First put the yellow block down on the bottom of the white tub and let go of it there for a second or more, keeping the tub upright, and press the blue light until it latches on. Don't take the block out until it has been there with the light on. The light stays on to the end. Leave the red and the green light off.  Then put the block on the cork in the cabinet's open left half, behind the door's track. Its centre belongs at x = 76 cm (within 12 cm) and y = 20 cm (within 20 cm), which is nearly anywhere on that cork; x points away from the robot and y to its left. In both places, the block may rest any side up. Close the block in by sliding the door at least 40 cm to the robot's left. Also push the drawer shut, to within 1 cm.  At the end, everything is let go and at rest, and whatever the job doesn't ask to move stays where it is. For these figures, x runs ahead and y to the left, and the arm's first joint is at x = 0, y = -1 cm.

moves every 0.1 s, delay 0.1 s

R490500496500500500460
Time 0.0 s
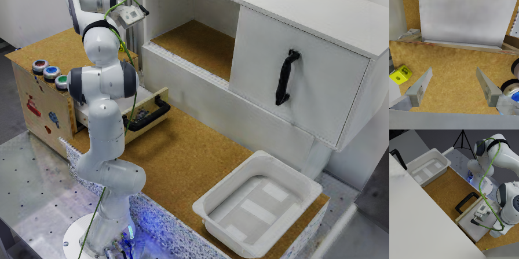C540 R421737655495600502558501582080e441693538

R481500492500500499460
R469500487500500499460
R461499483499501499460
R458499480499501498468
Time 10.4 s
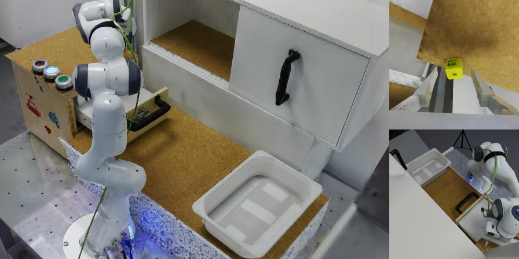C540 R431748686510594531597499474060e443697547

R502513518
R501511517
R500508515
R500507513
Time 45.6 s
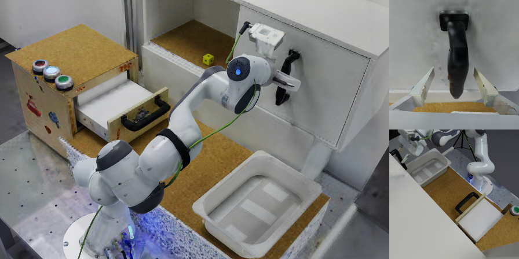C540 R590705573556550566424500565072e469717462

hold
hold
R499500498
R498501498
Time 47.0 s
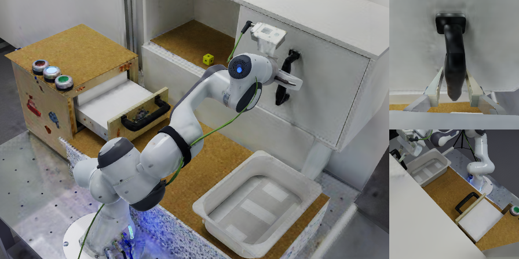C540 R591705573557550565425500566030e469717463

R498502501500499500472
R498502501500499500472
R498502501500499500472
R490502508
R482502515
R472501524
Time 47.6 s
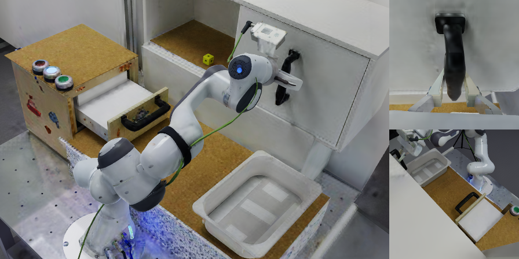C540 R590705573557550565425500566030e469717462

R464501531
R459501535
R458501536
R458501535
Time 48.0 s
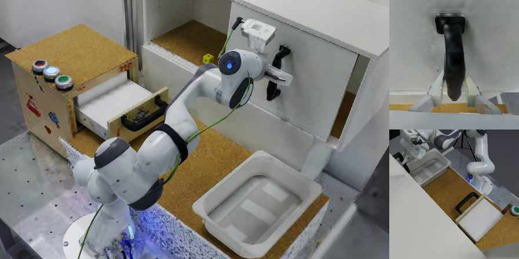C540 R581704581557550566424499565030e466715463

R459501535
R460501534
R461501533
R461501533
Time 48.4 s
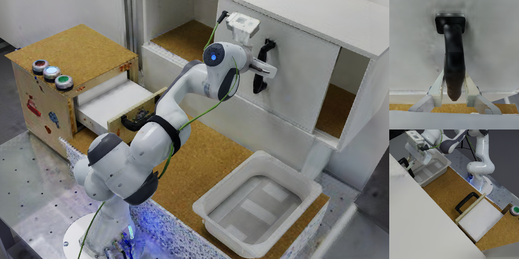C540 R571704590556550566424499565030e463712464

R461501533
R461501533
R461501533
R461501532
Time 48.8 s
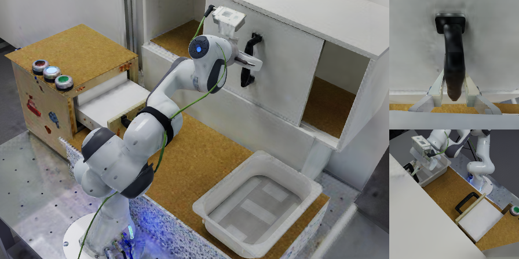C540 R559704600556550566424499565030e459709467

R462501532
R462501532
R462501532
R462501532
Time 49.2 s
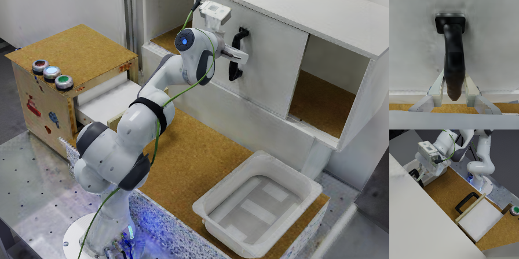C540 R549704609556550566424499565030e456706471

R462501532
R462501532
R462501532
R462501532
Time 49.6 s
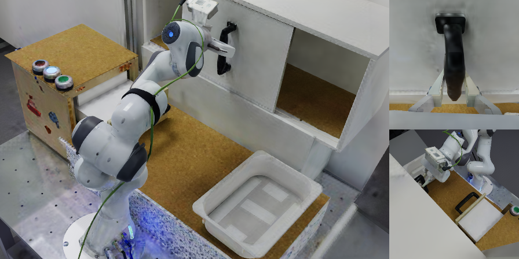C540 R538703618556550566424499565030e453703475

R462501532
R462501532
R461501532
R461501532
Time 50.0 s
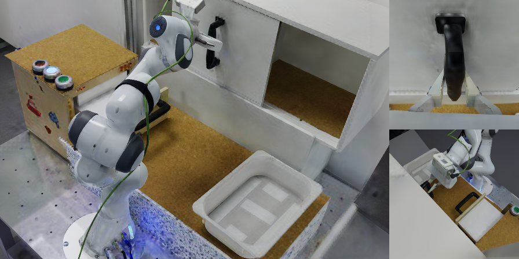C540 R528703627556549566424499565030e451700479

R461501533
R460501533
R462501531
R469501525
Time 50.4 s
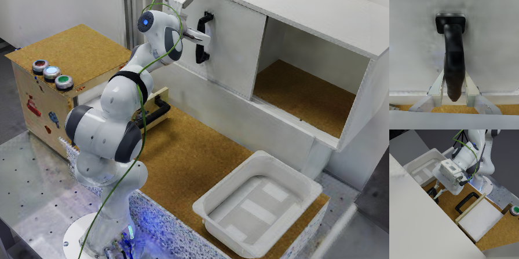C540 R518703636557549566424499565030e449697484

R473501521
R477501518
R479501517
R480501515
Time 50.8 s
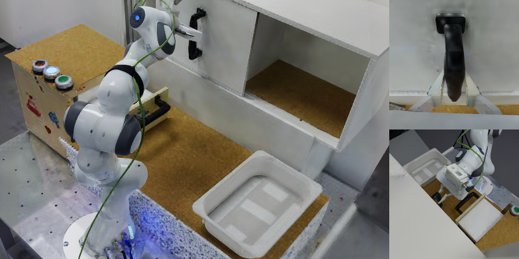C540 R512703641557549566424499565030e448696487

R482501514
R483501512
R484502511
R485502511
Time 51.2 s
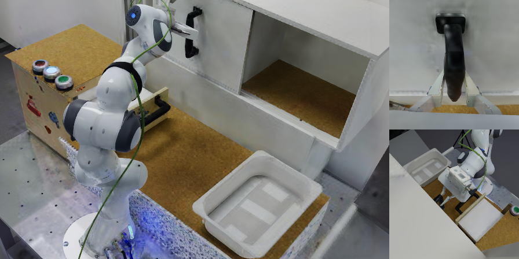C540 R509703643557549566424499565029e447695489

R485502511
R485502511
R487502509
R489502507
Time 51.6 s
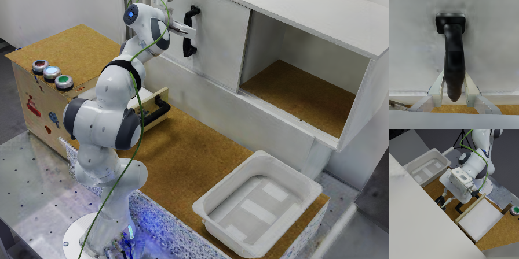C540 R507703645557549566424499565029e447695490

R491502506
R492502505
R492502505
R492502505
R492502505
R492502505
R492502505
R492502505
R492502505
R492502505
R492502505
R492502505498501500529
R492502505498501500529
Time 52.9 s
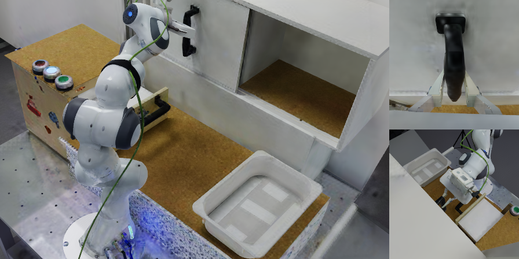C540 R507703645557549566424499565034e447695490

R492502504498501501524
R498502503498502501505
R505501501
R507500501
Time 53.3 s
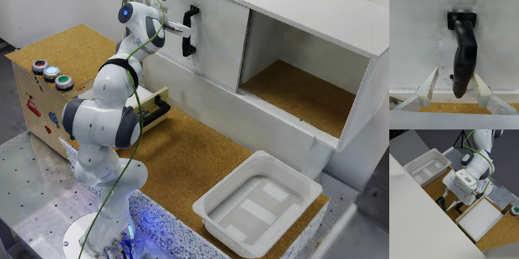C540 R503703646557550565424501565057e446695491

R506500502
R496501494
R487502485
R477503473
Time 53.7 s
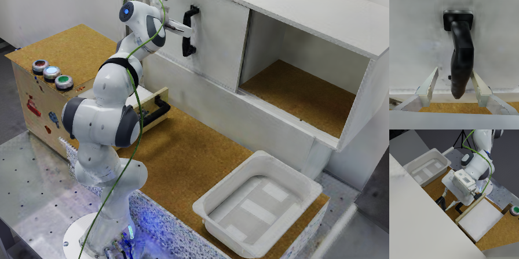C540 R504703646558550564425501566057e446695490

R469505462
R465508454
R469513451501500501500
R473518452501501502500
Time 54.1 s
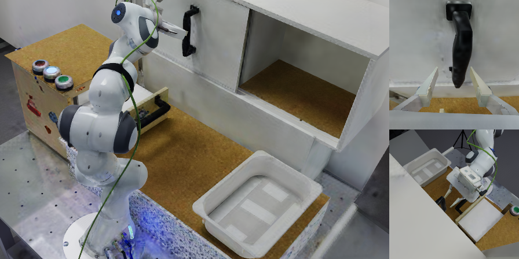C540 R497703638558551564426501567058e444698484

R480522456499507507500
R485524461498512511500
R488526464497517514500
R491528467496519515500
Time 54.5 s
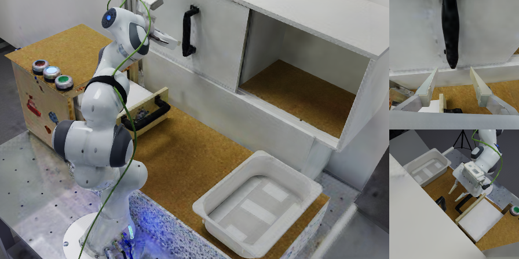C540 R492709627559558556433496574058e442701476

R493530467496520516500
R495529467496520516500
R496527466497521516500
R496526466497521515500
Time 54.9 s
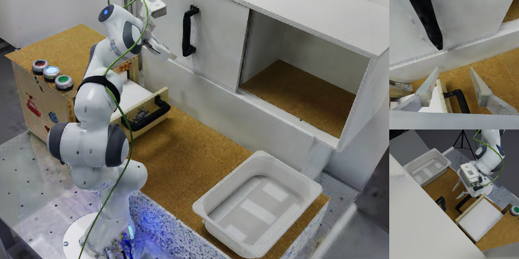C540 R490719618558571540452490587058e439701476

R495526467497521515500
R495526468497521515500
R495526469496521516500
R496526469496521516500
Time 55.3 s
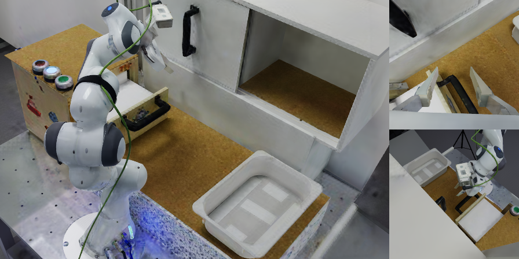C540 R489728608552582524474488596058e437701476

R496526471496521516500
R496526472496521516500
R497526475496521516500
R498526477496521516500
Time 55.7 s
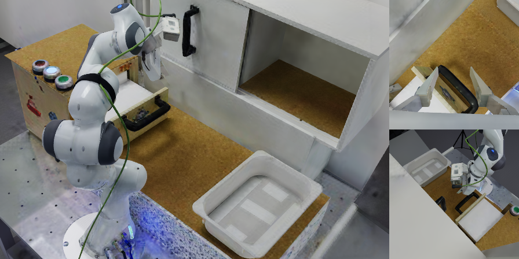C540 R487736599541591509498491600058e435700478

R499526480496521516500
R500526482496521516500
R500527484498519515500
R500528485499518513500
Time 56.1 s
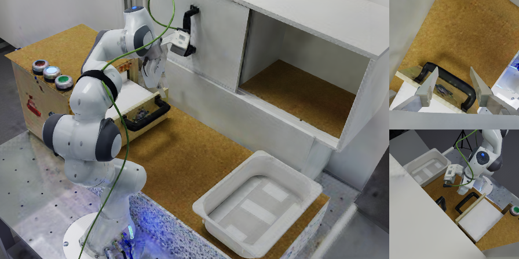C540 R486745592526596497520498598058e435699481

R501535486501517511500
R500542485502516509500
R500548485504516507500
R501551490506515506500
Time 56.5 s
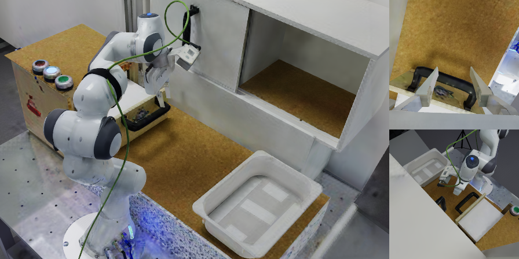C540 R486753589516598492535502594058e434698483

R501553493507515506500
R501552494508515506500
R499551496508517506500
R499550499509518506500
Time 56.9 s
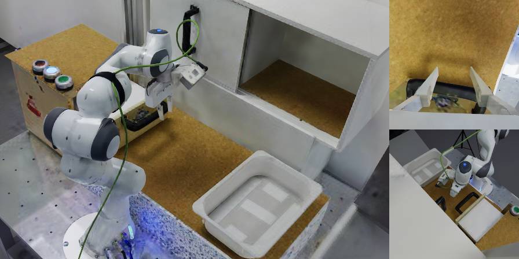C540 R487770587506600493552503585058e434698483

R493545505508516505500
R489541510507513504500
R483531516506508502500
R479523521504504501500
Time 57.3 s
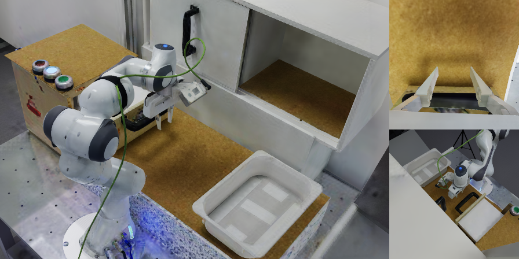C540 R484781589499600497565503576058e433698484

R476514524503501499500
R474508526503500499500
R472504528503499498500
R471502529503499499500
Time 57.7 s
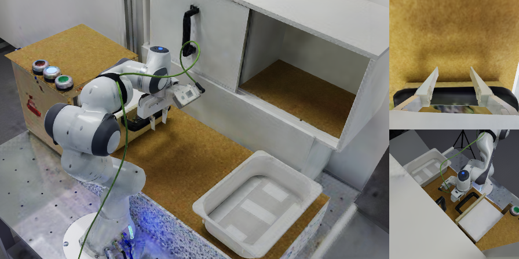C540 R477785595499600498566503575058e434697487

R468500532503499499500
R463499537
R460499539
R458499541
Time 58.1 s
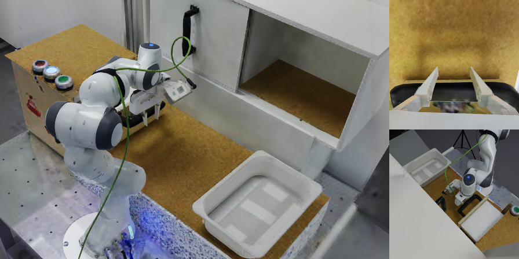C540 R469785602499600498566502575058e435695490

R457499541
R458499541
R457499541
R457499541
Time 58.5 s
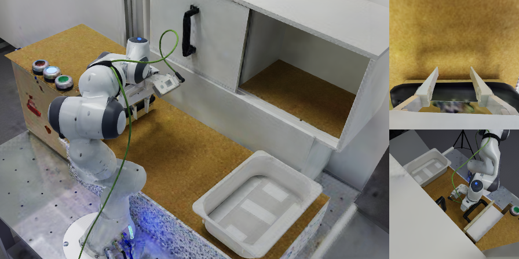C540 R457784611500600498566502575058e436693497

R458499541
R458499540
R461500538
R465500535
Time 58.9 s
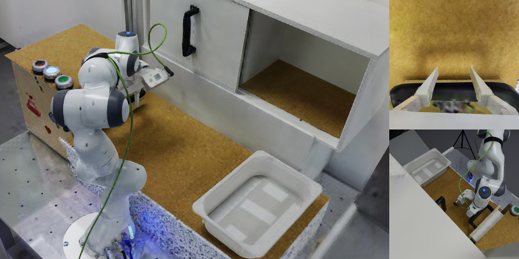C540 R448784620500600498566501575058e437692504

R470500530
R475500526
R479499522
R482499519
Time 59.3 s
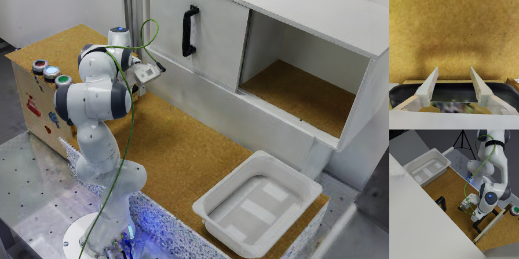C540 R439784627500600498566502575058e438691511

R487499515
R488499514
R489499513
R488498514
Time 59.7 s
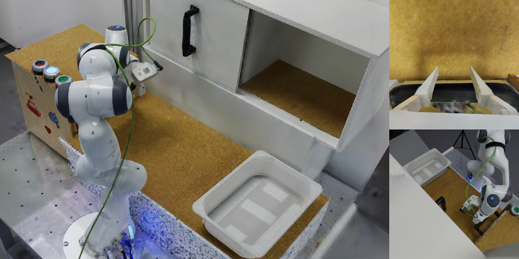C540 R437784629499600497566502575058e438691514

R487498514503499500500
R488498514503499500500
R489498512503499499500
R491498511503499499500
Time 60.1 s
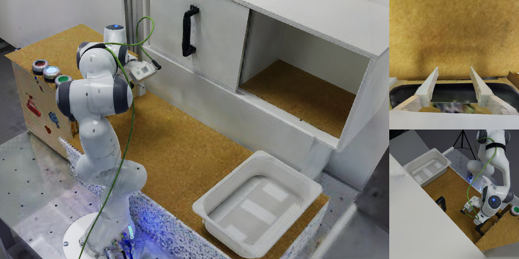C540 R435784631499600497566503575058e438691515

R493498509503499499500
R494498508503499499500
R494498508503499499500
R494498508503499499500
R494498508503499499500
R494498508
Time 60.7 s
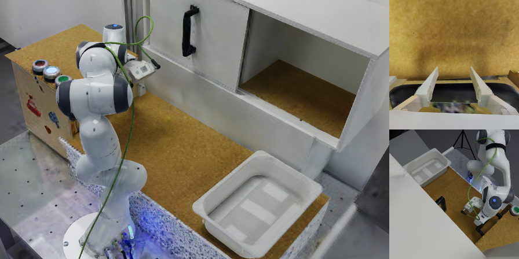C540 R435784631500600497566502575058e438691516

R494498508
R494498508
R494498508
R494498508
R494498508
R494498508
R494498508
R502497501
R509496494
R518491485
R528487477
R533480469502499500522
R536475463501499500523
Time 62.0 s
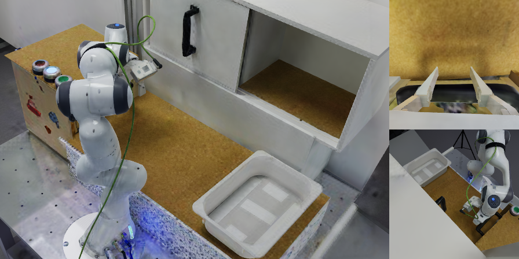C540 R439782630499600499567501575069e438691513

R533469461501498499511
R530466462
R524470466
R521475469
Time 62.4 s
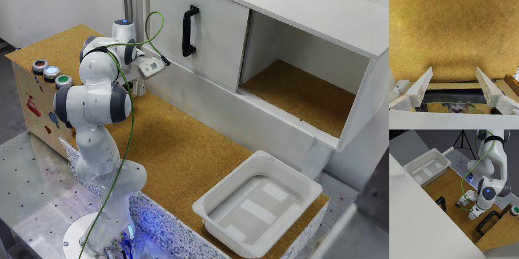C540 R446773624499600500567500574079e438691506

R516485476
R513493481
R510498484498497499500
R510500486498497499500
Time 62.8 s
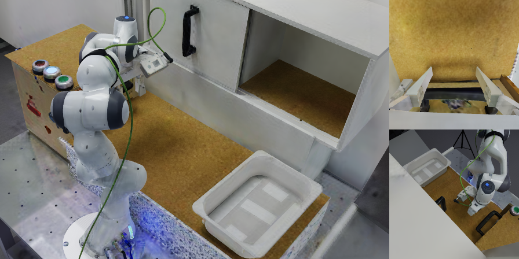C540 R448769621499600501567500574079e437692501

R510500486498498499500
R509500488
R506500491
R503500494
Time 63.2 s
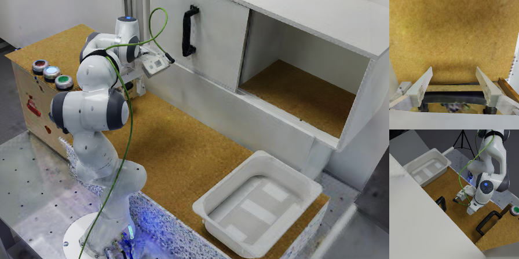C540 R450769619499600499566501575079e437692500

R501500496
hold
hold
hold
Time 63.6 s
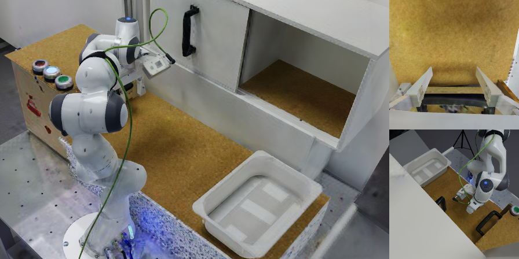C540 R450769618500600500566500575079e437693499

R499501502
R499500502
R499500502
R499500502
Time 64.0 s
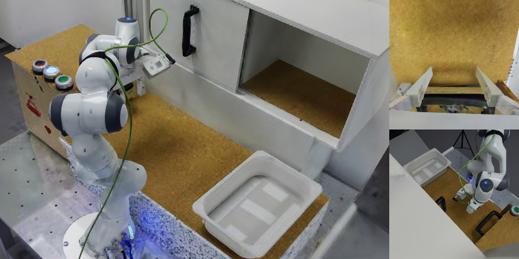C540 R450769618500600500566500575079e437693499

R499500502
R499500502
R499500502
R499500502
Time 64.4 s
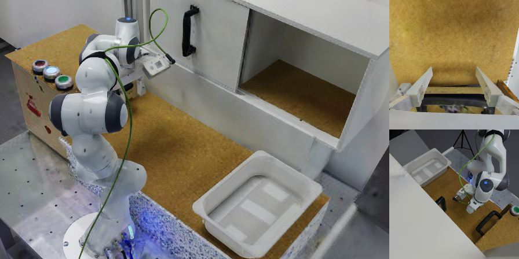C540 R450769618500600500566500575079e437693499

R499500502
R499500502
R499500502
R499500502
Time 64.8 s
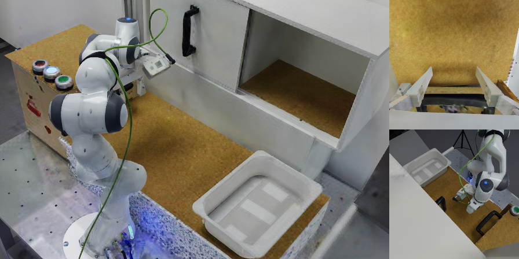C540 R450769618500600500566500575079e437693499

R499500502
R499500502
R499500502
R500500502
R500500502
done
